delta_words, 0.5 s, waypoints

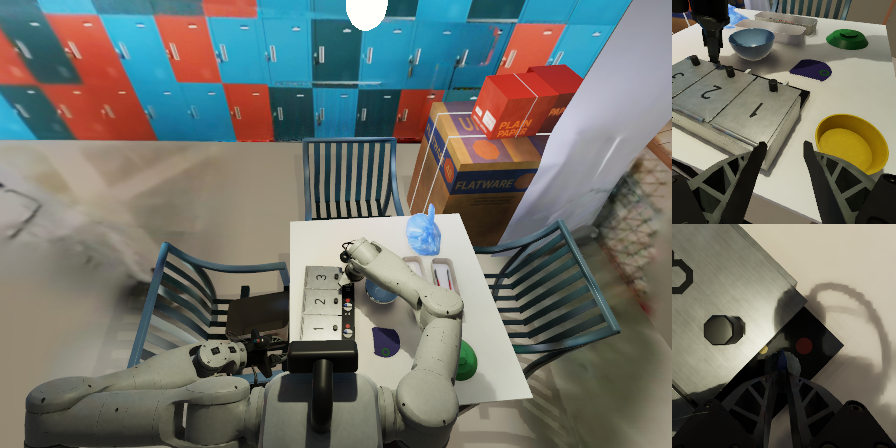R 76 1181 660, -16 97 16, 74 1 68, 8. L -126 1079 367, 73 58 36, 44 0 -90, 35. Camera 1219, 2 78 62, 100 -2 0

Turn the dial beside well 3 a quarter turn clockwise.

R down 1 near 2 cw 24 close 8 L open 1
